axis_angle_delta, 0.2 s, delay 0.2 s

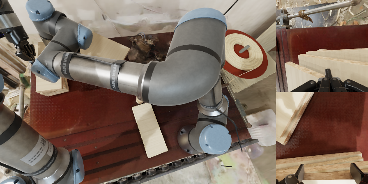R 517 218 119, 0 15 -99, -100 4 1, 88. L 526 349 136, -57 -6 -82, 82 -3 -57, 0. Camera 88 0 747, 31 -18 -93, -23 -97 11

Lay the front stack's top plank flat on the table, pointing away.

right position: -3.0 -1.4 0.6; rotation: 0.85 -0.35 0.39 1.1
left position: -3.1 -2.5 0.2; rotation: -0.98 -0.01 0.18 0.5
